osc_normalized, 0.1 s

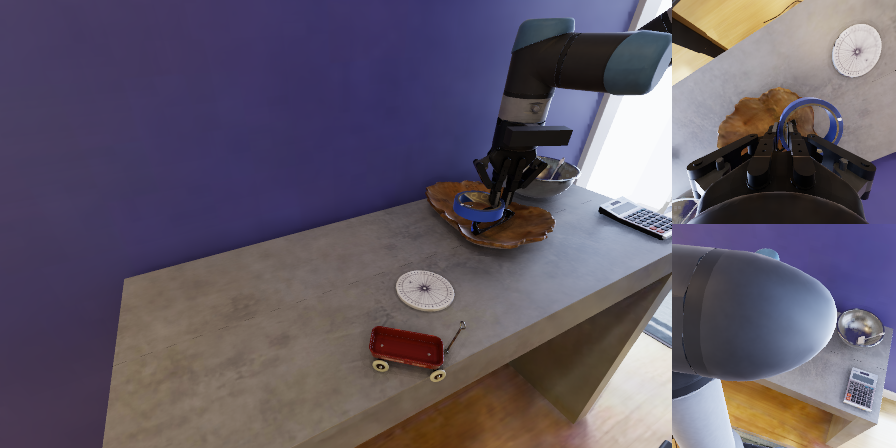R 483 194 125, 0 0 -100, 55 83 0, 12. Camera 143 768 427, 74 -42 -52, -51 -86 -3

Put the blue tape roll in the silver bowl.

[0.053, -0.173, 0.000, 0.000, 0.001, 0.016, 1.00]
